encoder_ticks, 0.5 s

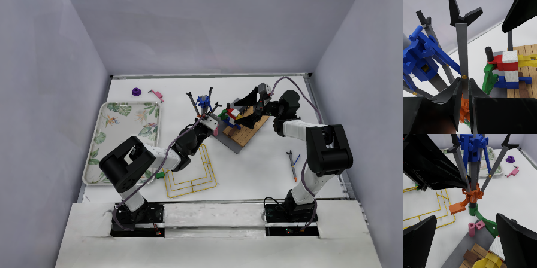R joints 6 100 50 58 -79 7, 356 -96 218, 9 100 2, 100 -9 0, 82. L joints -47 97 36 67 -17 21, 358 12 199, 86 -50 10, -45 -84 -31, 9. Camera -173 54 959, 50 0 -87, -1 -100 0
2119,3184,2612,2713,1154,2128,82,1509,3147,2455,2815,1857,2288,9

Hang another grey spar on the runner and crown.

2119,3184,2612,2713,1154,2128,83,1503,3181,2444,2861,1852,2291,0
